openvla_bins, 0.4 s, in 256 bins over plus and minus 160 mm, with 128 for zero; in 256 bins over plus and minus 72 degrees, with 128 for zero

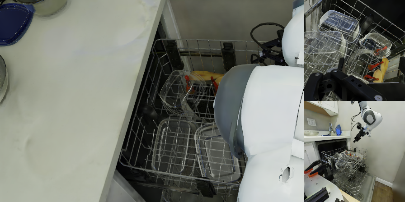R 291 -62 1037, -57 33 76, -26 -94 21, 88. Camera 856, -26 -51 -82

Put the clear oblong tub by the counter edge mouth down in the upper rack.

129 128 128 128 128 128 254
